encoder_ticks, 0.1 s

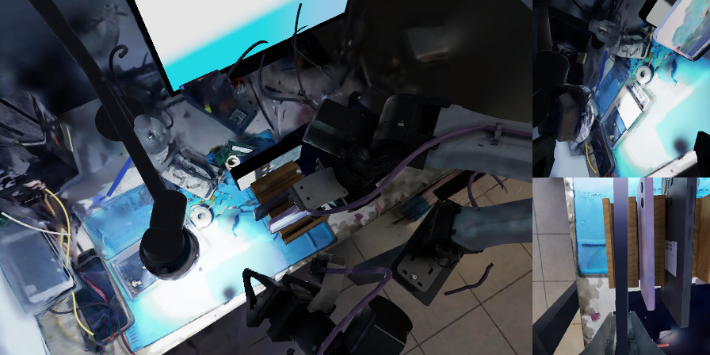R joints 18 75 59 -65 -10 -51, 221 -206 147, 10 21 -97, 94 -34 2, 5. L joints -79 91 64 -28 -55 11, 206 -21 200, 87 -15 -48, -49 -39 -78, 89. Camera 184 12 762, 23 -26 -94, -75 -66 0
2254,2901,2719,1312,1933,1467,5,1151,3088,2771,1724,1418,2171,89

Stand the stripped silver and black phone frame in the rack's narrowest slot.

2254,2925,2648,1395,1912,1443,0,1189,3061,2821,1564,1470,2013,90
